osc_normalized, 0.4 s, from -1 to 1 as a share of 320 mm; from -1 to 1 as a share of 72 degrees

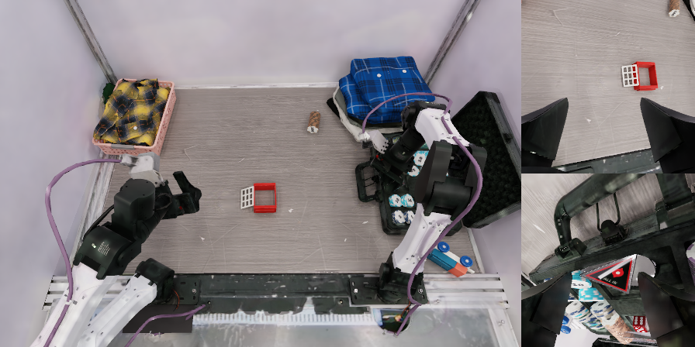R 305 -357 66, -14 29 -95, 82 -51 -27, 76. L 190 231 226, 86 -19 -48, -4 -95 31, 89. Camera -179 21 955, 50 2 -87, 0 -100 -2

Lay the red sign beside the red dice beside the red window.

[0.000, 0.000, 0.000, 0.001, 0.002, -0.002, -0.71, 0.000, 0.000, 0.000, 0.000, 0.000, 0.000, -1.00]
